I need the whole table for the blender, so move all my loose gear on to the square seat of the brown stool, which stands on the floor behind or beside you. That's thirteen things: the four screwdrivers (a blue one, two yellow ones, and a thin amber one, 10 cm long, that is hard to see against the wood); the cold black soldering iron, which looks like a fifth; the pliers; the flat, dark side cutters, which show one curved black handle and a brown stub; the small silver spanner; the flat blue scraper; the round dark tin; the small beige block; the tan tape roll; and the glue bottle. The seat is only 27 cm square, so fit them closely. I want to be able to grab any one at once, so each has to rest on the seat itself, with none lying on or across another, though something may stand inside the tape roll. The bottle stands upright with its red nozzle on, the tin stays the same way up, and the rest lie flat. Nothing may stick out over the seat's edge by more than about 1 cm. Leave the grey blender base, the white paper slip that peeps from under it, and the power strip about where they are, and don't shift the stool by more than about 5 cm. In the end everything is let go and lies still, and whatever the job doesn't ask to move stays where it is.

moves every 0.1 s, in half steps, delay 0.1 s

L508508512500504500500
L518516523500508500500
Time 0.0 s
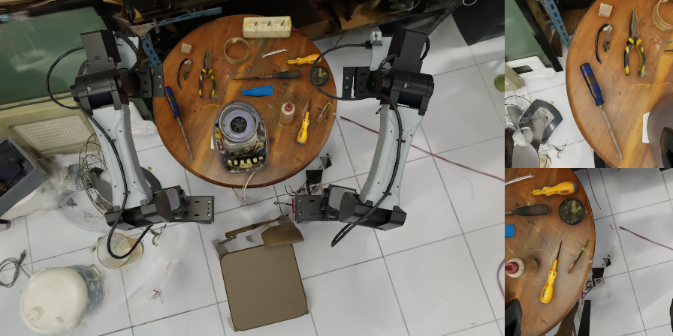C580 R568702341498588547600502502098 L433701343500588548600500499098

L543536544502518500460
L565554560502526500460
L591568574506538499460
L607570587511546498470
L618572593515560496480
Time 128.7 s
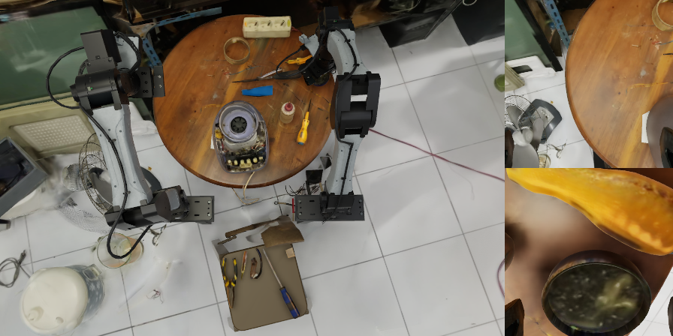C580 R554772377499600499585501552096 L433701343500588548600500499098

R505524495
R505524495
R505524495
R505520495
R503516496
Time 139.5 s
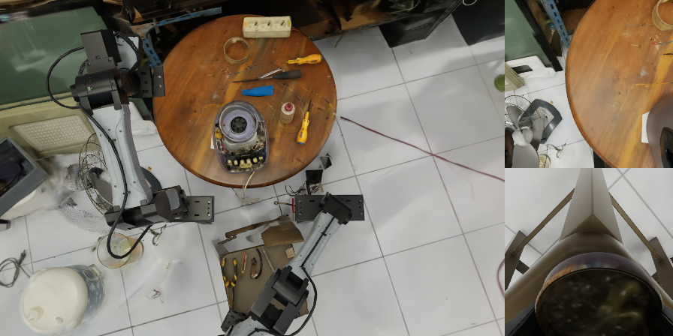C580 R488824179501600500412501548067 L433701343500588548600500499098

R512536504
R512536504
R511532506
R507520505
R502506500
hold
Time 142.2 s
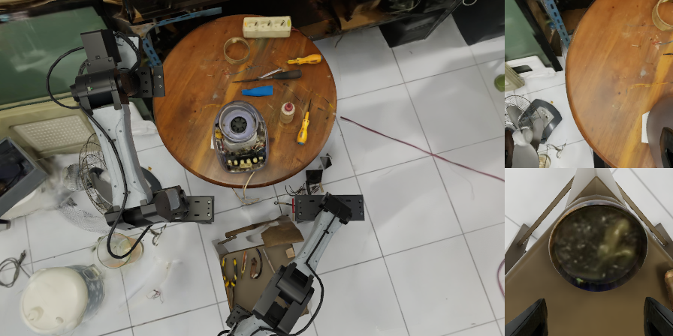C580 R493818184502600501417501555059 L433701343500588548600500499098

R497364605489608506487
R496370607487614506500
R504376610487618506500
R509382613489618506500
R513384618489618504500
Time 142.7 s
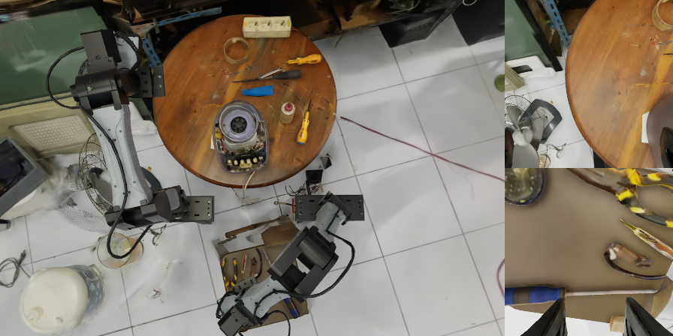C580 R497794209500600498465502594040 L433701343500588548600500499098

R518386625491618503500
R524390634494618501500
R530394639494618499500
R534402646497616495500
R540406651497614493500
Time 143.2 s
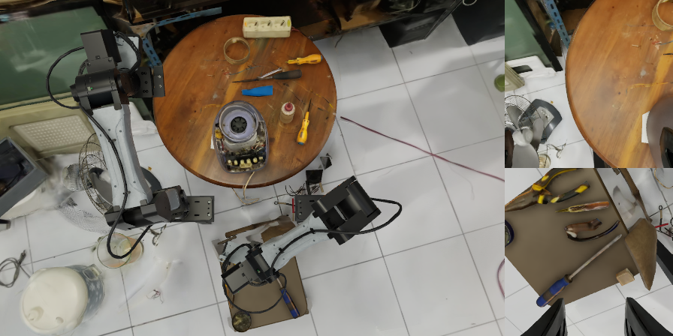C580 R501772233493599492536510593040 L433701343500588548600500499098

R546412652497612493500
R554416653499610492500
R558420652499608492500
R560422650499606492500
R555420643499604492500
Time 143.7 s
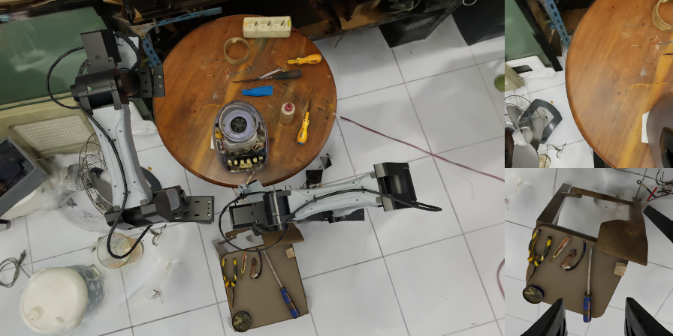C580 R506756264488599496589513543040 L433701343500588548600500499098

R548418638499600496500
R551422634499598496500
R557424633498598498500
R560430636500598500500
R564436638500598500500
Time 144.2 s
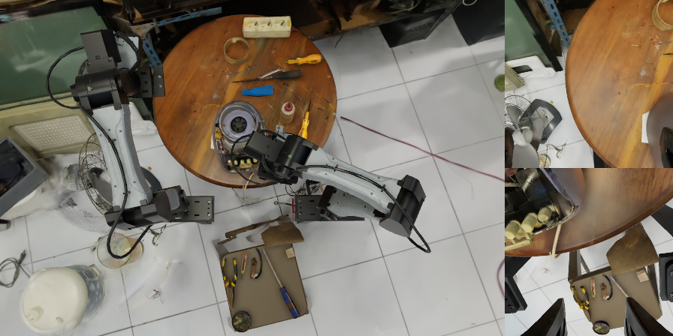C580 R514742294488599503596512473040 L433701343500588548600500499098

R568448641500594498500
R567456645500590498500
R569472647500582498500
R570482650502576498500
R566498653504568499500
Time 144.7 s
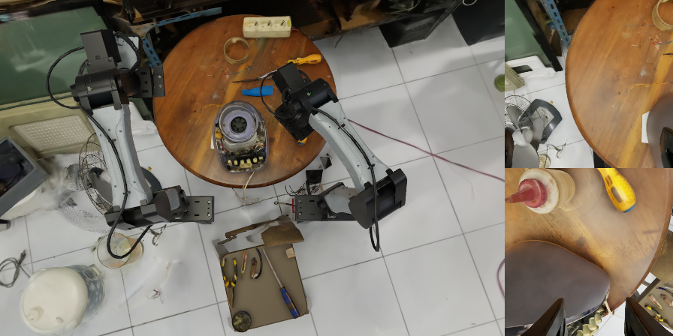C580 R526736325492599507561510422040 L433701343500588548600500499098

R559508658506560499500
R552520663508550499500
R547528666511546498500
R541538667511538498500
R537544666511534498500
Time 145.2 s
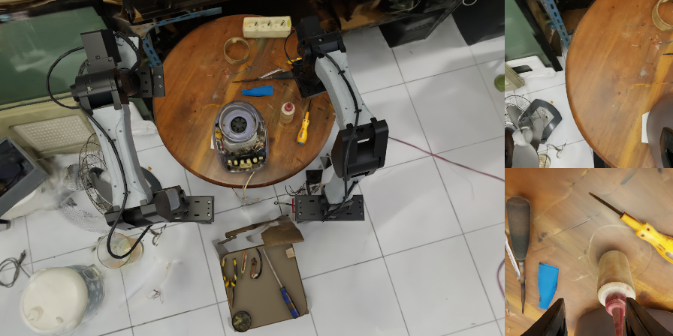C580 R536743355495600506530508405040 L433701343500588548600500499098

R532548659511530496500
R530550649509526495500
R524544622509522495500
R524538599507518495500
R524526563505514493500
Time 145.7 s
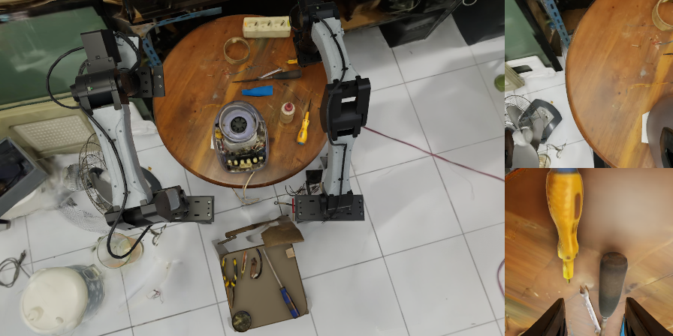C580 R538757384495599510516510402040 L433701343500588548600500499098

R523518544503510492500
R523506522501508492500
R524496516503508492500
R525492508501508492500
R525490506501508492500
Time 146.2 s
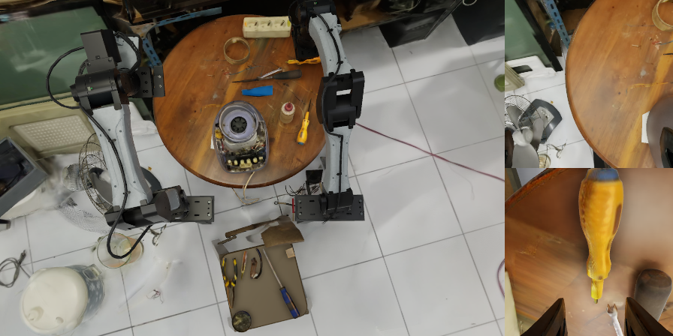C580 R538761391495599511514511402040 L433701343500588548600500499098

R523490506501506492500
R524492504501506492500
R522494504501506494500
R516498501
R508498499
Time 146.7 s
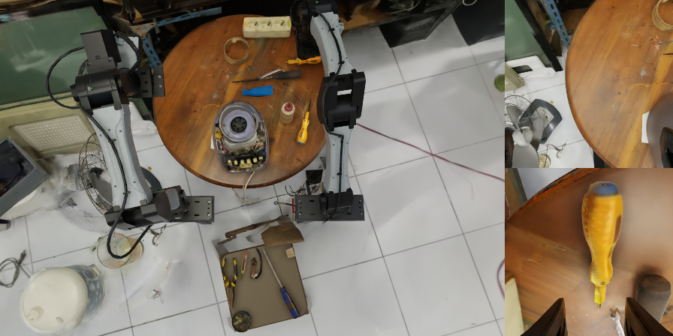C580 R540760392498599512511512401040 L433701343500588548600500499098

hold
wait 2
R496508499
R496518499
R496532499
R494544501500502500500
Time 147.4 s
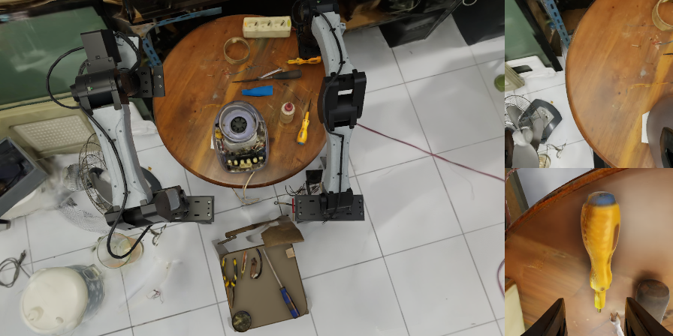C580 R541761391499599511510511401040 L433701343500588548600500499098

R493546503
R493542507
R495538507
R494532509
R494526509
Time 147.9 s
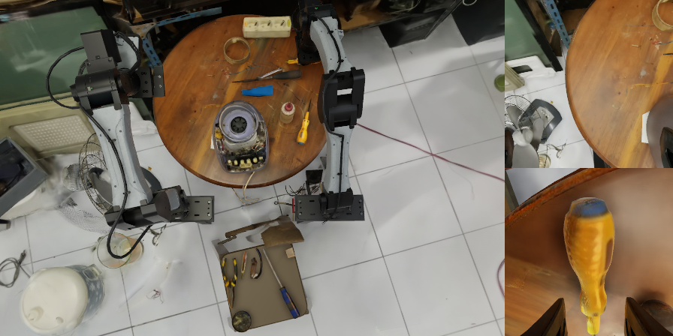C580 R541768391499599510509510401040 L433701343500588548600500499098

R495526505
R496530501
R496532501
R496528501
R495526503
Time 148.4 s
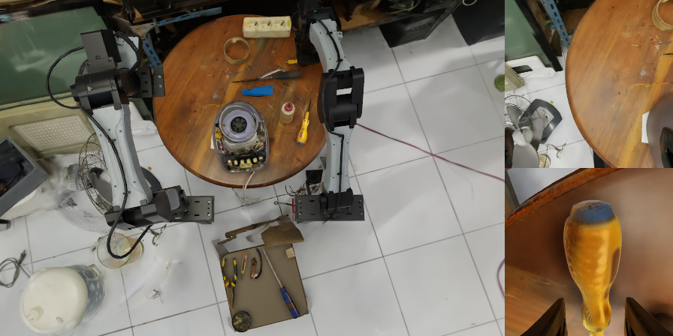C580 R541771391499599511509511401040 L433701343500588548600500499098

R496520501
R496518501
R496516499
R496514497
R496514497
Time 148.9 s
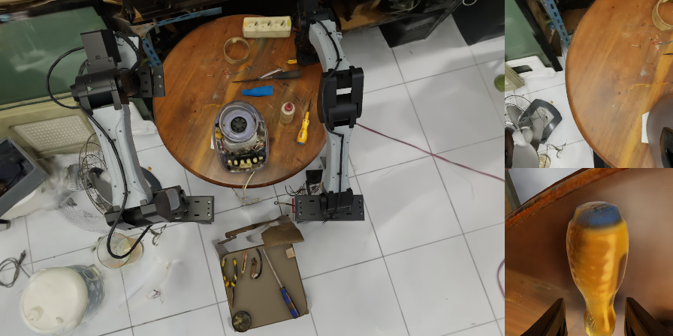C580 R541772392499599512509512401040 L433701343500588548600500499098

R496514497
R496512497
R496508499
R496504499
hold
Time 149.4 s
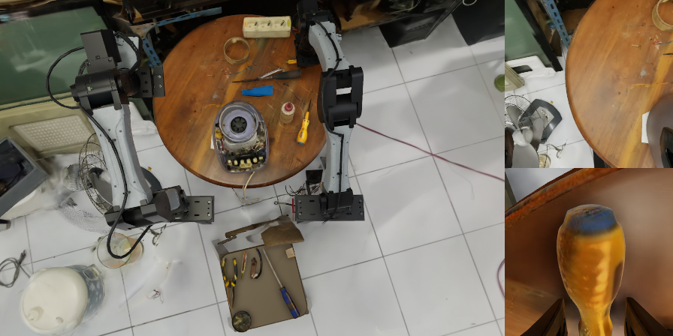C580 R541774391499599511509511401040 L433701343500588548600500499098

hold
R496500501500500502469
R496500501500500502469
R498500500500500502484
R498500500500500502486
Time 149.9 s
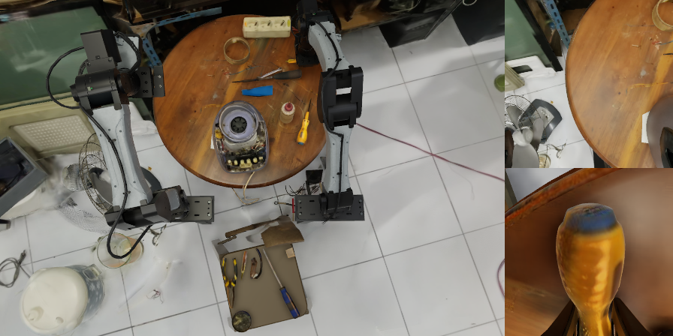C580 R541774392499599512509512401024 L433701343500588548600500499098

R498500500500500502486
R498500500500500502486
R498494500
R498490500
R498478500
R498466502502500500490
R498436498504498501490
R499412496506494501490
R501378468508474501490
R504348442510454502490
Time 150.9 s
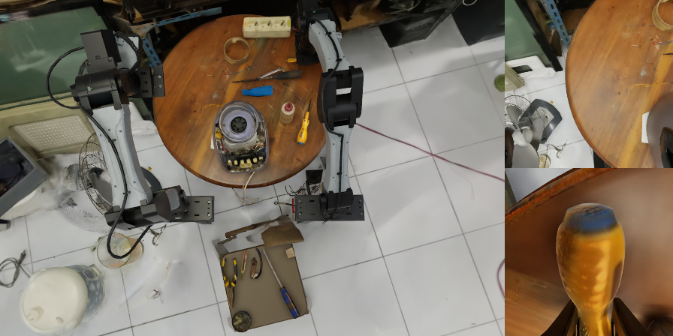C580 R541771391499599510510510401024 L433701343500588548600500499098

R506326404512428502490
R508322378512408502490
R508344357508394499490
R505368351505384497490
R499392346503380496490
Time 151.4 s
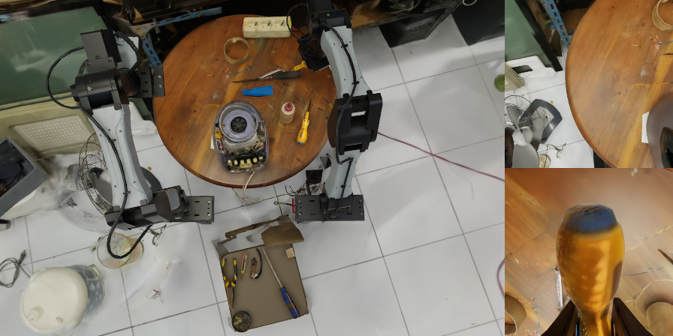C580 R541744372493599514551516416024 L433701343500588548600500499098

R494402343501378496490
R485412335503378496490
R475418332507376497490
R463440321508376499490
R457456320510378500490
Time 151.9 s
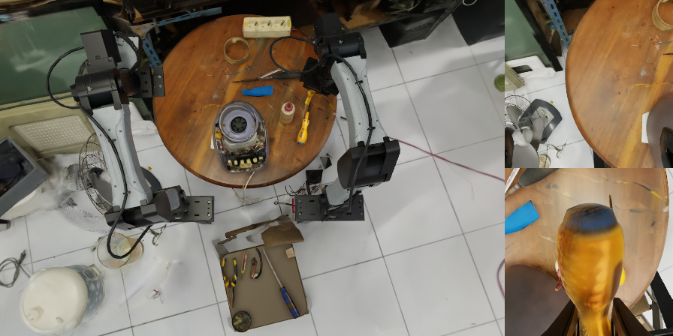C580 R540728344489599508594513470024 L433701343500588548600500499098

R449484321510382502490
R445504329510386504490
R442526338507388505490
R440538348503390505490
R438546364499392504490
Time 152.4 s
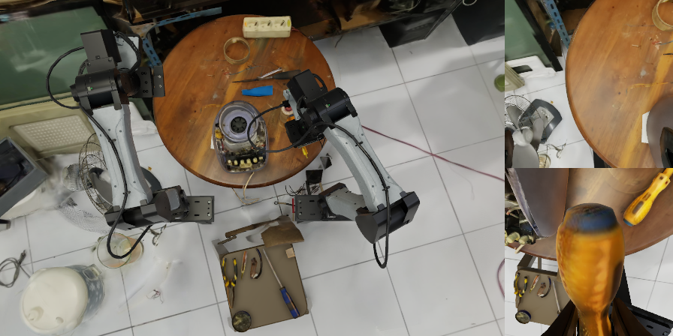C580 R529729309486599501589512544024 L433701343500588548600500499098

R435550378498396502490
R435556390498398502490
R432558395499400504490
R436568400499400506490
R433578402499400508490
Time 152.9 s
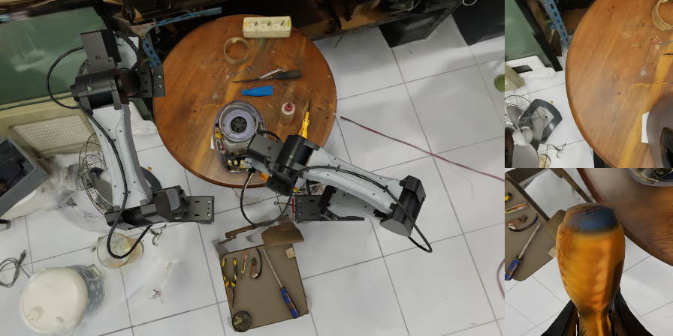C580 R517743282497599489537511592024 L433701343500588548600500499098

R436588400498400510490
R434594398498398512490
R439600392496398513490
R442602389494396513490
R448606384493398515490
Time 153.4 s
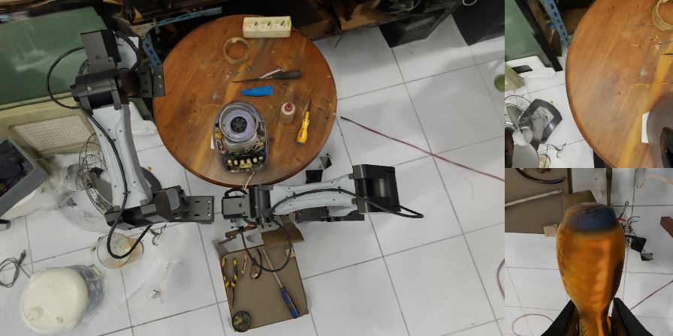C580 R509764261511599490470513595024 L433701343500588548600500499098

R453606381491398515490
R464608378489400516490
R470608377489402514490
R480608375487402514490
R483606371487404514490
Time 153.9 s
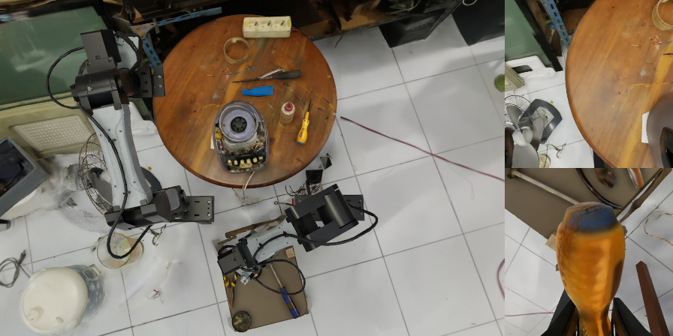C580 R508789238519598498419517556024 L433701343500588548600500499098

R485598372486408514490
R489594374484412513490
R495580394484426512490
R501570411487438508490
R496548437489456506490
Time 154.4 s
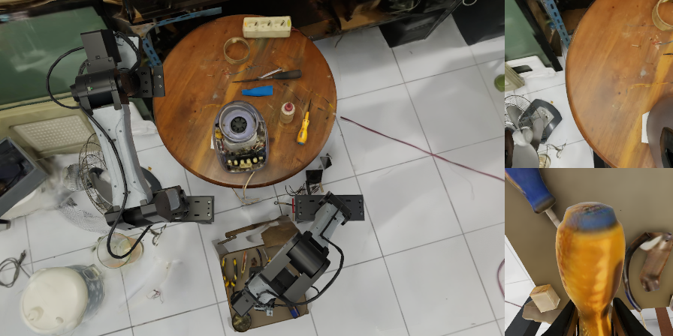C580 R512812217517598504401517503024 L433701343500588548600500499098

R492534452491468507490
R489514470493480505490
R487500482493488503490
R488494486494492501490
R490492488496494501490
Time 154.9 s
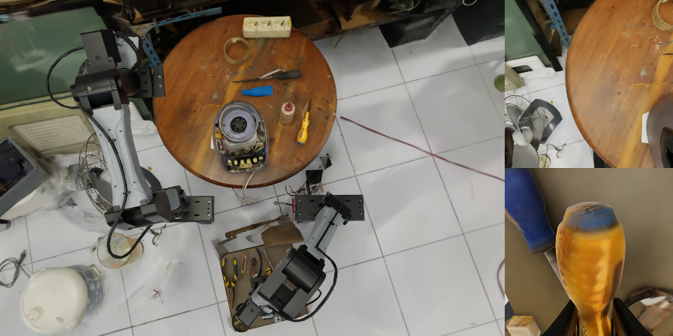C580 R513819211514599504402515487024 L433701343500588548600500499098

R491492490
R491492490
R495492493
R497494495
R500494500
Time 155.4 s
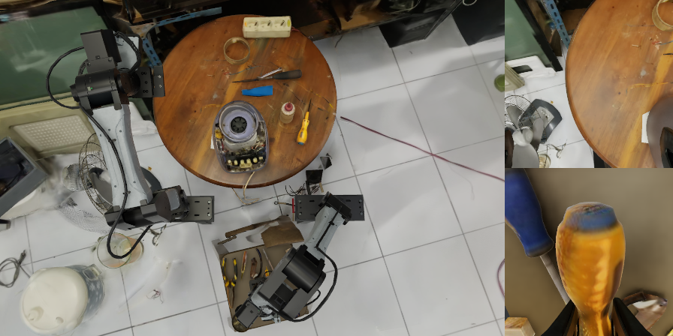C580 R512818210514599503402514485024 L433701343500588548600500499098

R500494500
R500496498
R500494498
R500496498
R500496500
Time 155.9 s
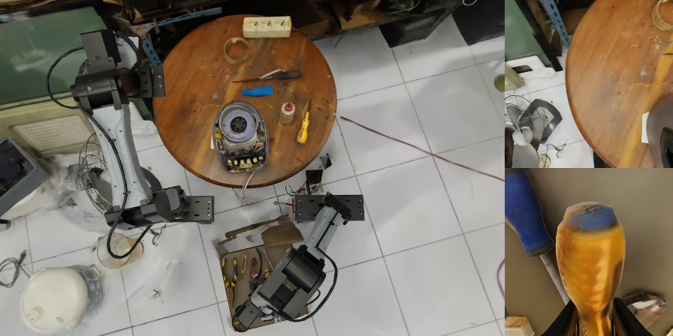C580 R512818210514599503402514484024 L433701343500588548600500499098

R500496498
R500496498
R500496498
R498496498
R498496498
R500496498
R501498496
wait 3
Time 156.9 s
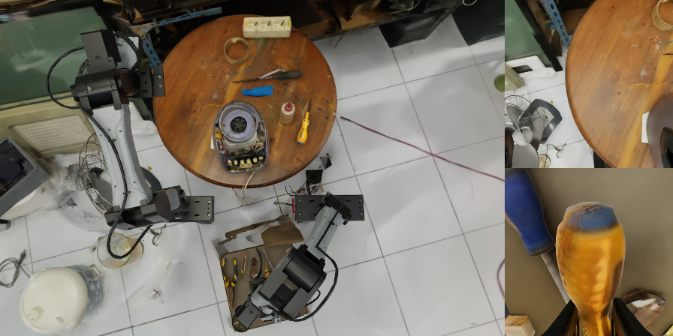C580 R512818209514599503402514484024 L433701343500588548600500499098

R501518504
R501532504
R501538506
R505546507
R506550511
R507546509
R503542507
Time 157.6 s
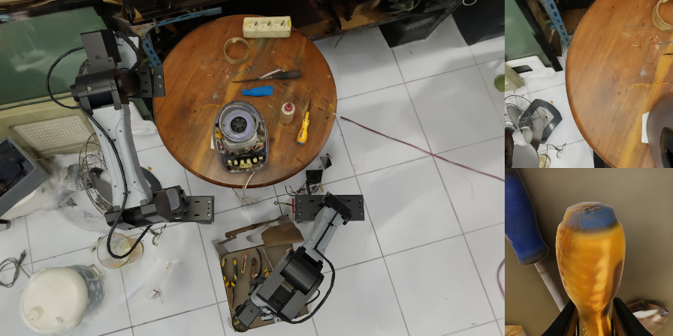C580 R512821209513599502402514484024 L433701343500588548600500500098

R501540504
R501536504
R503536505
R503534507
R503534507
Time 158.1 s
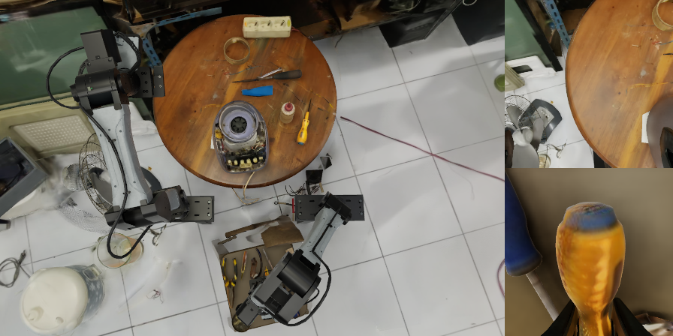C580 R512824209513599502402513484024 L433701343500588548600500500098

R503532507
R505530507
R503526507
R505524507
R505524507
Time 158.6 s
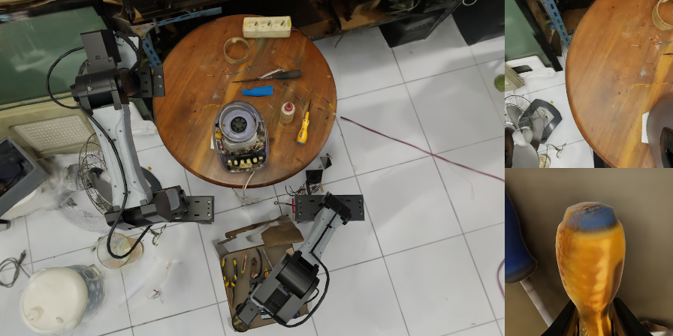C580 R511826209513599502402513484024 L433701343500588548600500500098

R505524509
R505520509
R503512505
hold
hold
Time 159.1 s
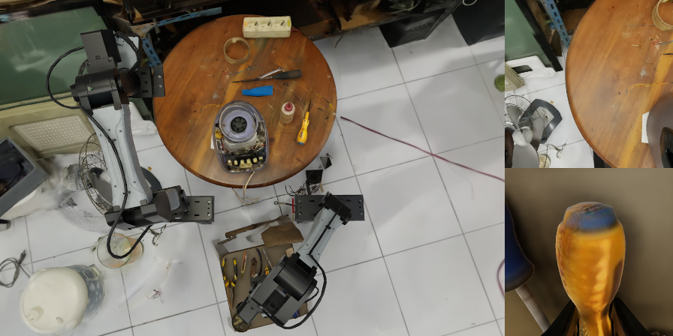C580 R512828210514599503402514484024 L433701343500588548600500500098

hold
R500502502500502500514
R498502502500502500509
R498502500500502500506
R494504501
R492504501
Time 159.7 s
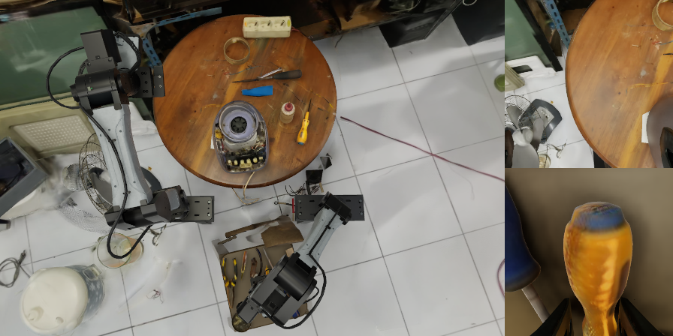C580 R513828210516599503403516485032 L433701343500588548600500500098

R492504501
R494504501
R492496499499500504500
R490488496
R489476494497500506500
R487464492497500508500
R481438493495504507500
R481412495495508507500
R474378520495532507514
R475358551497554504514
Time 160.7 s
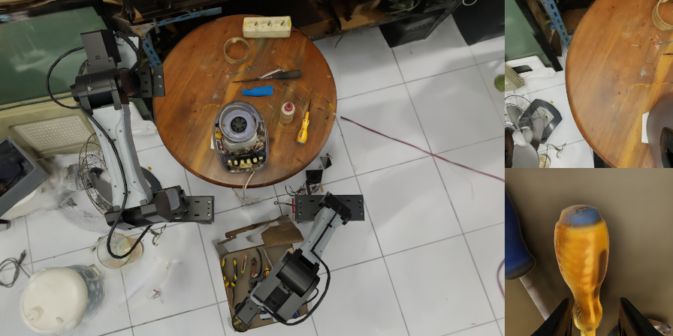C580 R510822208512599498402511486035 L433701343500588548600500500098

R483346588500580498510
R490344608501596494500
R505346616502606490500
R516352620502610488500
R529360620500612486500
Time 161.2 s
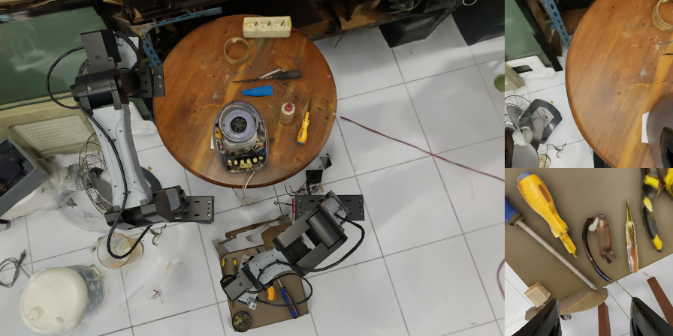C580 R501793224502599489408506538047 L433701343500588548600500500098

R538366624499612482500
R550374626499612482500
R556380625499612480500
R563384622497612479500
R561384620497612481500
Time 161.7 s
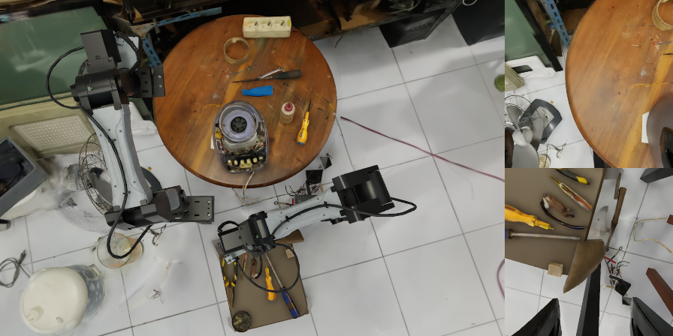C580 R500767249494599487458509590047 L433701343500588548600500500098

R561384618496612487500
R566388616498610489500
R576398616498610488500
R580404615498608486500
R587412612498606488500
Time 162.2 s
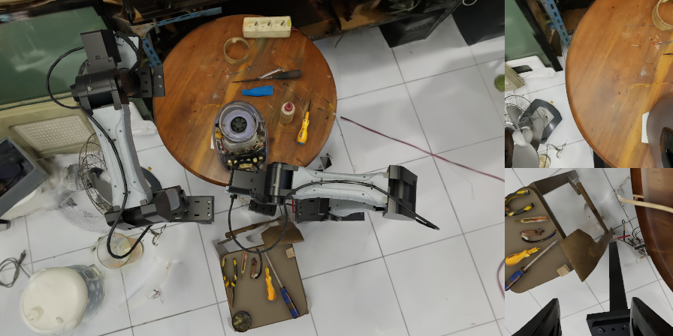C580 R505746276487599492532512594047 L433701343500588548600500500098

R587416610500606488500
R589420608502606490500
R585424610504604490500
R571436619500604488500
R558444627498602488500
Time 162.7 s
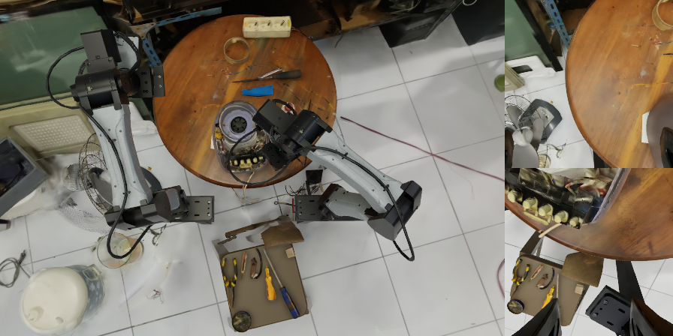C580 R517730304486599502588511547047 L433701343500588548600500500098

R532458637496598489500
R513468642497594493500
R489488638495592495500
R473502635494594497500
R464524620492598497500
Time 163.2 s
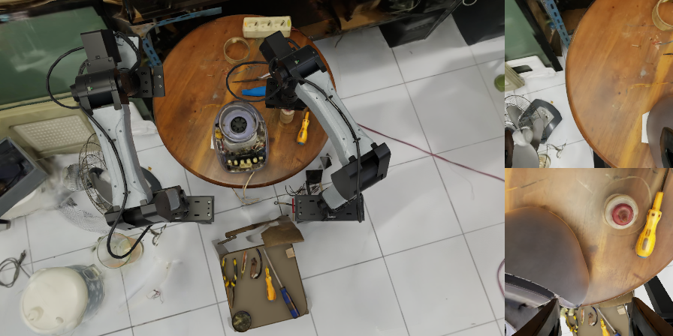C580 R517726338493600506599508486047 L433701343500588548600500500098

R460540607492606499500
R470562582490612496500
R476574571492618497500
R485584554494620497500
R488586549497620495500
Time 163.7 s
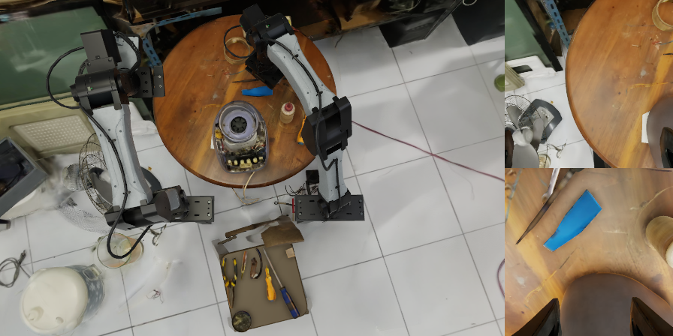C580 R508742359497600500571502430047 L433701343500588548600500500098

R492580537501606496500
R498580526499594496500
R504564513499570494500
R507548507501550494500
R508524501501532496500
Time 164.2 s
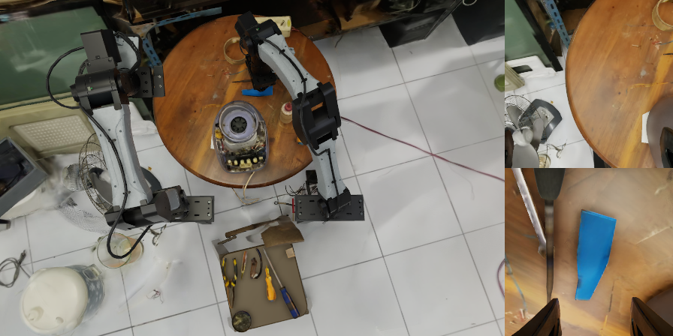C580 R505759365498600499523499403047 L433701343500588548600500500098

R511506498501518496500
R513498494501510494500
R514496490499506494500
R514496486497504493500
R514494486497504493500
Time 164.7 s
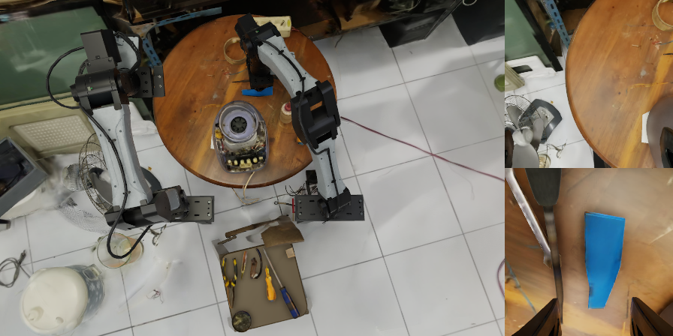C580 R504762367497600501514501401047 L433701343500588548600500500098

R514494486497502493500
R512492488497502493500
R510490489
R505490493
R503490496
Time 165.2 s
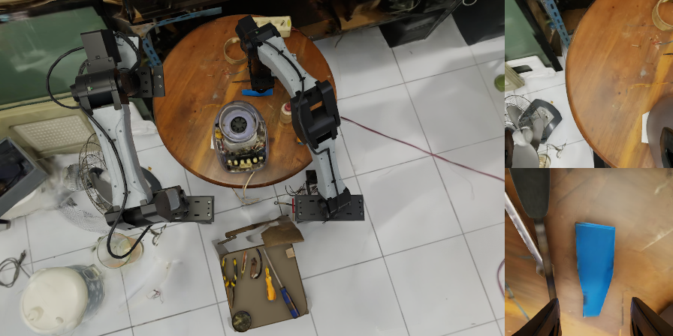C580 R506763366501600499512499401047 L433701343500588548600500500098

R500490500
R498490502
R498490502
R497490504
R497490504
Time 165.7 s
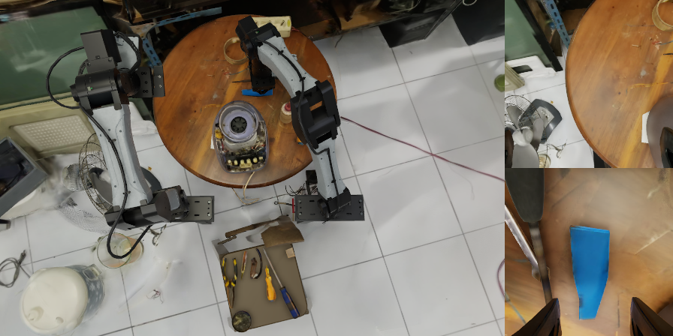C580 R507763365502600498512498401047 L433701343500588548600500500098

R495492503
R497494504
R497496504
R498498502
R497498504
R498498502
R498498502
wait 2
R500510502
R500522502
R504538503
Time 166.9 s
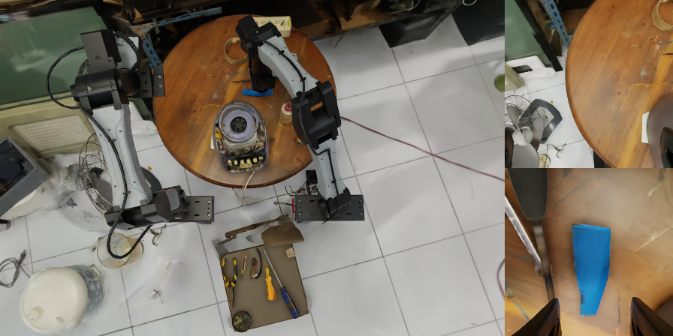C580 R506762365501600499512499401047 L433701343500588548600500500098

R508552501
R508550501
R505546505
R505542507
R504540503
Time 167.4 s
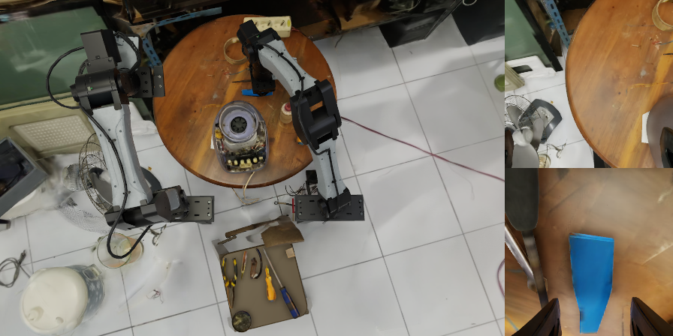C580 R507767365501600500511500401047 L433701343500588548600500500098

R504538501
R506538501
R506538499
R506538499
R507540497
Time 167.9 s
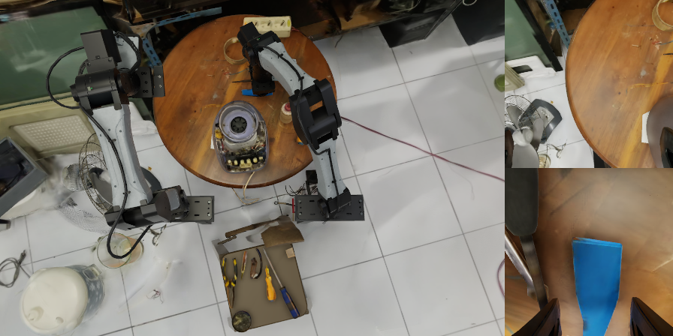C580 R507770366500600501511501401047 L433701343500588548600500500098

R507542495
R509542493
R507538495
R507536495
R507534495494498497500
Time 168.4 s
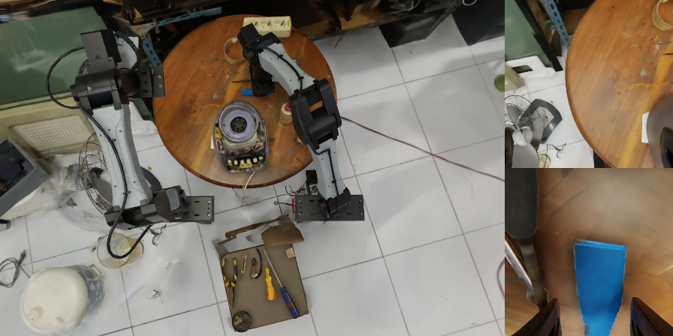C580 R506771366499600502511502401047 L433701343500588548600500500098

R509534493494498497500
R509534493494498497500
R507532493494498497500
R505524497
R503520496
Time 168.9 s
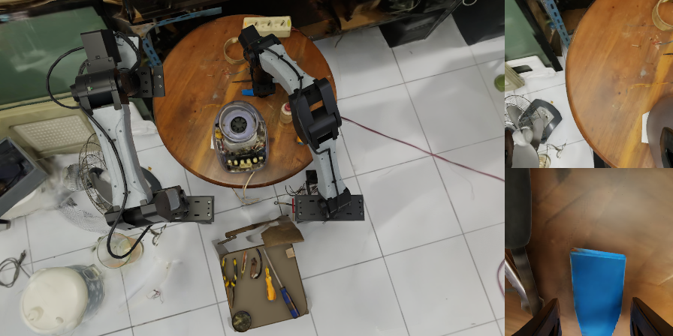C580 R507773366500600501512501401047 L433701343500588548600500500098

R503514496
R502506498
hold
hold
R500502498498502500472
